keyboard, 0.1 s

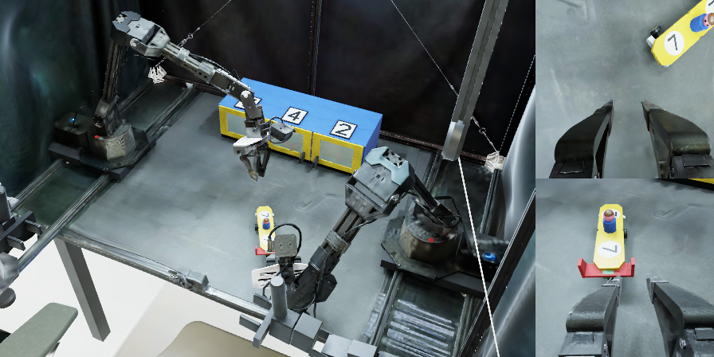R 36 1014 826, -6 35 93, 100 -2 8, 23. L -23 992 1084, 16 89 -43, -49 -31 -81, 28. Camera 1076, 0 68 73, 100 0 0

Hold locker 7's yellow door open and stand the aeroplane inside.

R> x1 L> a1 r1 w7 i1 q4 j2 x1
